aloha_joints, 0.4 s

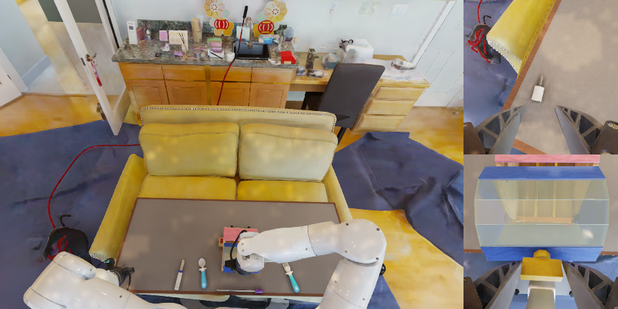R joints 42 -70 -32 -130 -161 -2 -55, 250 -3 411, 10 5 -99, 4 -100 -4, 44. L joints -67 -38 143 -116 -137 -18 -1, 251 536 269, 42 20 -88, 42 -91 0, 35. Camera -59 54 1451, 67 1 -74, 5 -100 3
[-1.167, -0.665, 2.503, -2.026, -2.387, -0.309, -0.024, 0.44, 0.729, -1.216, -0.552, -2.263, -2.815, -0.030, -0.960, 0.55]

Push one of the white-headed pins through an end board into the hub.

[-1.088, -0.491, 2.586, -1.924, -2.142, -0.641, -0.085, 0.44, 0.730, -1.217, -0.553, -2.263, -2.815, -0.031, -0.960, 0.00]
